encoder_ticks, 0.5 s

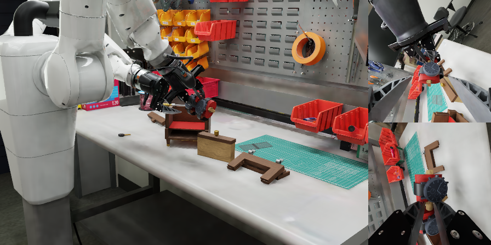R joints 91 -78 -68 -135 -67 -37 4, 410 -177 192, 61 -21 -77, -72 25 -64, 16. L joints 136 62 -114 -111 -30 -36 26, 416 -102 197, 16 -96 -25, -45 15 -88, 82. Camera -434 -978 471, 67 69 -28, 72 -70 0
3079,1161,1275,506,1291,1631,2089,16,3594,2754,753,786,1710,1638,2341,82

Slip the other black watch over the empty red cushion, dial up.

3079,1161,1275,506,1291,1631,2089,0,3573,2728,774,775,1724,1620,2332,83
